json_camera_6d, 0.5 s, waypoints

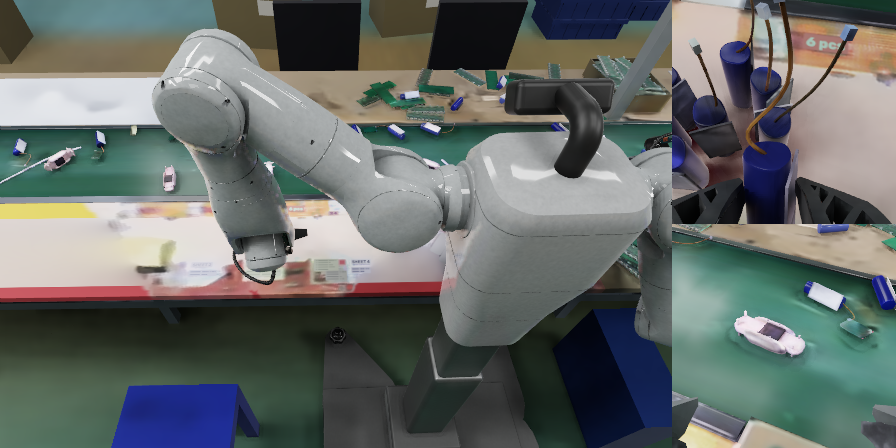R 697 -143 1068, -30 -24 92, 93 -30 22, 79. L -141 31 1003, -5 1 100, 99 -14 5, 22. Camera 886, 0 -63 -78
{"right": {"position": [0.697, -0.143, 1.068], "rotation": [-0.228, -0.923, -0.311, 0.927, -0.303, 0.219], "gripper": 0.079}, "left": {"position": [-0.141, 0.031, 1.003], "rotation": [-0.139, -0.990, 0.003, 0.989, -0.139, 0.048], "gripper": 0.022}}

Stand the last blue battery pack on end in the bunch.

{"right": {"position": [0.697, -0.143, 1.068], "rotation": [-0.228, -0.923, -0.311, 0.927, -0.303, 0.219], "gripper": 0.079}, "left": {"position": [-0.148, 0.039, 1.004], "rotation": [-0.197, -0.920, -0.340, 0.952, -0.263, 0.160], "gripper": 0.000}}
